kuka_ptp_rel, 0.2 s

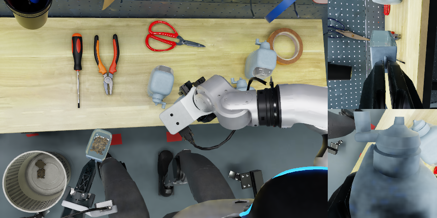R joints -102 -23 97 -4 27 49 51, 231 7 153, -1 0 -100, 81 59 -1, 60. L joints 28 38 -7 23 75 -25 63, 99 223 97, 93 -31 -18, -20 -4 -98, 4. Camera 148 202 876, 10 -18 -98, 0 -98 18

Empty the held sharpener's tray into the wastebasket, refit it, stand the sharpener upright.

R: GRIP(19.7)
L: PTP_REL {A1 1.07, A2 -2.74, A3 1.64, A4 2.62, A5 -3.55, A6 0.96, A7 -1.44}
L: GRIP(0.0)
